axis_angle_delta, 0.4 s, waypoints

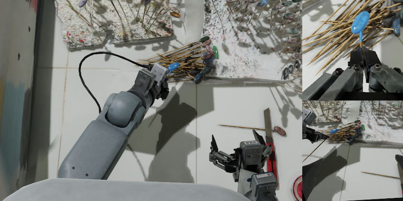R 300 -200 248, 80 14 -58, 17 -99 0, 101. L 504 -34 54, 57 -35 -74, -46 -88 7, 3. Camera 98 -8 1205, 28 1 -96, 5 -100 0

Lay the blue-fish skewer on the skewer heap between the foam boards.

left position: 3.6 -0.6 -0.8; rotation: 0.99 0.00 -0.13 4.6; gripper: 0.0
